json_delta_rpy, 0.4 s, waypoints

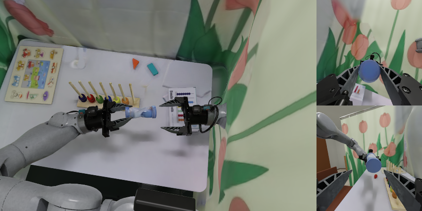R 330 41 253, -22 97 10, 97 23 -9, 78. L 317 154 272, 33 -92 23, -93 -26 26, 45. Camera 92 16 1092, 31 6 -95, 17 -98 0

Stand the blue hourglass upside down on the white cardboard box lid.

{"right": {"position": {"x": -2.5, "y": 12.1, "z": 0.9}, "rotation": {"roll": 0.2, "pitch": 0.1, "yaw": 0.2}}, "left": {"position": {"x": -9.8, "y": -8.6, "z": -6.0}, "rotation": {"roll": -1.6, "pitch": -1.0, "yaw": -0.9}, "grip": 0.00}}
